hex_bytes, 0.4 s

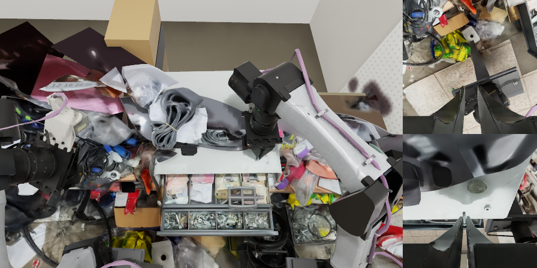R 151 616 273, 6 100 5, 100 -6 3, 4. L -268 530 181, 22 88 42, 91 -3 -42, 14. Camera 1953, 1 88 47, 100 -1 0

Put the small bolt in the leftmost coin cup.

73E7917EF80782971DFFF800800800800800800D89
